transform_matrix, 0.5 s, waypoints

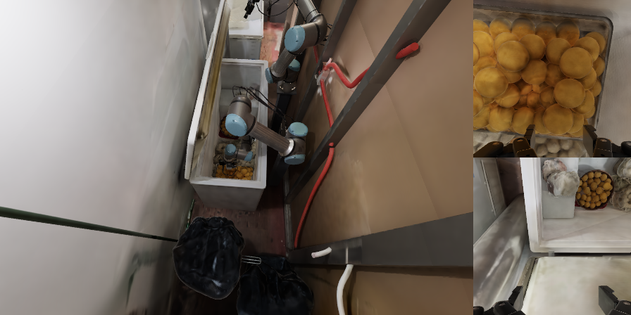R 377 -522 1058, 50 -1 -87, 1 100 -1, 88. L 454 364 389, 13 -6 -99, 99 11 12, 58. Camera 330 1027 1851, 3 -45 -89, -100 -7 0
right matrix: -0.869 0.014 0.495 0.377 0.007 1.000 -0.014 -0.522 -0.496 -0.009 -0.869 1.058; gripper: 0.088
left matrix: -0.102 0.987 0.128 0.454 0.992 0.110 -0.056 0.364 -0.069 0.121 -0.990 0.389; gripper: 0.058

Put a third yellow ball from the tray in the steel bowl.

left matrix: -0.101 0.985 0.140 0.464 0.992 0.110 -0.063 0.358 -0.077 0.132 -0.988 0.329
